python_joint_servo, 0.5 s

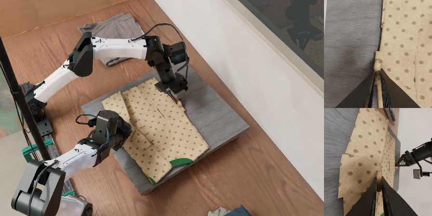R joints 40 68 30 3 1 -72, 272 -35 138, 66 49 -58, 61 10 78, 11. L joints -18 141 132 -62 25 65, 500 14 106, 14 -48 -86, -99 -8 -12, 12. Camera 26 -756 1221, 29 54 -79, 88 -47 0
right.servo_j([0.694, 1.188, 0.519, 0.057, 0.018, -1.248])
right.gripper.move(0.011)
left.servo_j([-0.321, 2.467, 2.304, -1.090, 0.440, 1.137])
left.gripper.move(0.012)

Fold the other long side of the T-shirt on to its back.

right.servo_j([0.498, 1.560, 1.028, -0.481, -0.339, -1.177])
right.gripper.move(0.000)
left.servo_j([-0.321, 2.467, 2.304, -1.090, 0.437, 1.137])
left.gripper.move(0.000)
